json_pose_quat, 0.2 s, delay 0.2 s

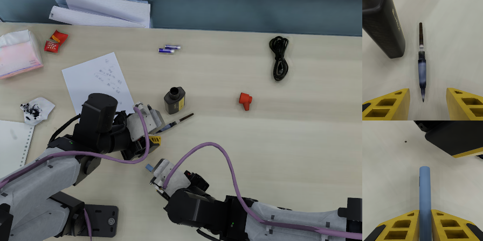R 96 25 37, 44 62 -65, 82 -57 1, 10. L 211 65 41, 35 -65 -67, -87 -49 3, 35. Camera 14 -15 796, 29 2 -96, 5 -100 0
{"right": {"position": [0.096, 0.025, 0.037], "rotation": [0.187, -0.804, -0.423, -0.373], "gripper": 0.010}, "left": {"position": [0.211, 0.065, 0.041], "rotation": [0.215, 0.792, -0.458, 0.343], "gripper": 0.035}}

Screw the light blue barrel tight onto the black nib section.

{"right": {"position": [0.094, -0.036, 0.067], "rotation": [0.183, -0.755, -0.496, -0.388], "gripper": 0.000}, "left": {"position": [0.232, 0.041, 0.031], "rotation": [0.208, 0.792, -0.449, 0.357], "gripper": 0.034}}
